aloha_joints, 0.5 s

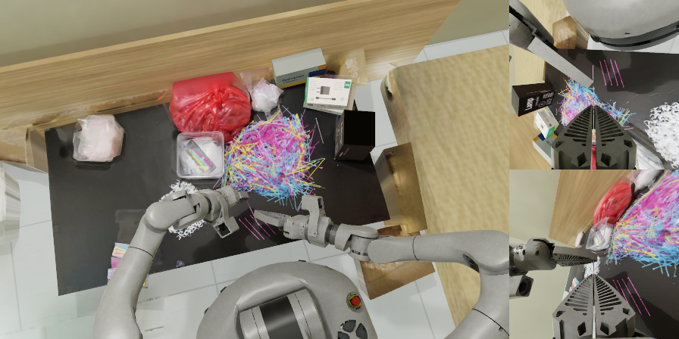R joints 44 -64 -148 -121 136 20 13, 503 -41 140, 54 70 -46, 6 -58 -81, 0. L joints -36 31 107 -68 18 -42 -31, 569 -20 132, 9 -50 -86, -8 86 -51, 3. Camera 353 27 1416, 22 -8 -97, -33 -94 0
[-0.620, 0.543, 1.869, -1.190, 0.315, -0.733, -0.534, 0.02, 0.772, -1.110, -2.587, -2.105, 2.374, 0.346, 0.226, 0.00]

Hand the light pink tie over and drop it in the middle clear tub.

[-0.620, 0.543, 1.869, -1.190, 0.315, -0.733, -0.534, 0.00, 0.775, -1.112, -2.588, -2.105, 2.373, 0.344, 0.227, 0.33]
